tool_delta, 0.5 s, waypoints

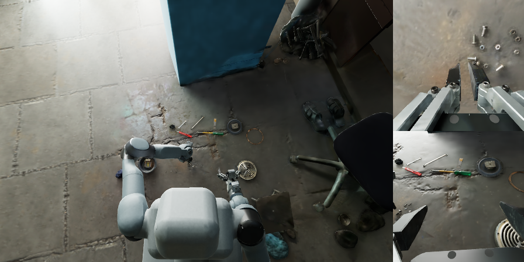R 192 1327 219, -11 59 80, 99 -2 15, 101. L -81 1525 290, -1 100 -1, 93 0 -37, 12. Camera 1554, 0 94 33, 100 0 0

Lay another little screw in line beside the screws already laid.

L535514503500500512501
